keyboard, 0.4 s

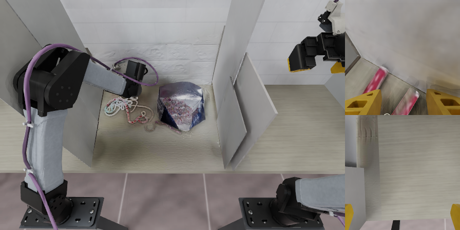R 353 257 353, 2 90 43, 100 0 -4, 93. L -234 517 599, -48 47 74, 85 4 52, 40. Camera 549, -1 78 62, 100 1 0

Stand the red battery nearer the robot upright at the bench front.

L> a1 f10 s2 k1
